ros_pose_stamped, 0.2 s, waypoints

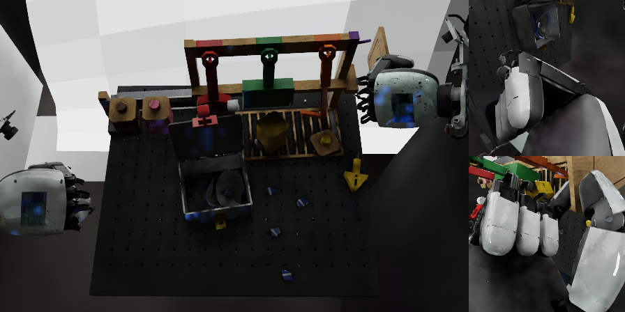R 581 -279 195, 29 -11 -95, 5 -99 12, 5, tips 52 93 70, 52 64 74, 28 80 14, 41 79 -2, 54 79 -14. L 410 278 156, -2 2 -100, -3 -100 -2, 67, tips 37 -121 76, 37 -28 80, 23 -73 15, 37 -72 0, 53 -72 -12. Camera 147 -12 851, 43 0 -90, -4 -100 -2
right_pose: {position: {x: 0.5807, y: -0.2794, z: 0.1951}, orientation: {x: 0.987, y: 0.033, z: 0.143, w: 0.058}}
right_gripper: {position: 0.0048}
right_thumb: {thumb_x: 0.0518, thumb_y: 0.0930, thumb_z: 0.0704}
right_index: {index_x: 0.0523, index_y: 0.0639, index_z: 0.0745}
right_middle: {middle_x: 0.0276, middle_y: 0.0799, middle_z: 0.0142}
right_ring: {ring_x: 0.0407, ring_y: 0.0789, ring_z: -0.0017}
right_little: {little_x: 0.0542, little_y: 0.0788, little_z: -0.0140}
left_pose: {position: {x: 0.4096, y: 0.2776, z: 0.1564}, orientation: {x: -1.000, y: 0.014, z: 0.009, w: 0.012}}
left_gripper: {position: 0.0667}
left_thumb: {thumb_x: 0.0367, thumb_y: -0.1210, thumb_z: 0.0761}
left_index: {index_x: 0.0373, index_y: -0.0284, index_z: 0.0801}
left_middle: {middle_x: 0.0233, middle_y: -0.0727, middle_z: 0.0150}
left_ring: {ring_x: 0.0375, ring_y: -0.0724, ring_z: 0.0004}
left_little: {little_x: 0.0525, little_y: -0.0722, little_z: -0.0121}

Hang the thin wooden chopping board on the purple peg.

right_pose: {position: {x: 0.6167, y: -0.2725, z: 0.2271}, orientation: {x: 0.989, y: -0.001, z: 0.127, w: 0.073}}
right_gripper: {position: 0.0000}
right_thumb: {thumb_x: 0.0518, thumb_y: 0.0931, thumb_z: 0.0704}
left_pose: {position: {x: 0.4116, y: 0.2787, z: 0.1607}, orientation: {x: -1.000, y: 0.013, z: 0.003, w: 0.007}}
left_gripper: {position: 0.0724}
left_thumb: {thumb_x: 0.0367, thumb_y: -0.1204, thumb_z: 0.0762}
left_index: {index_x: 0.0374, index_y: -0.0291, index_z: 0.0800}
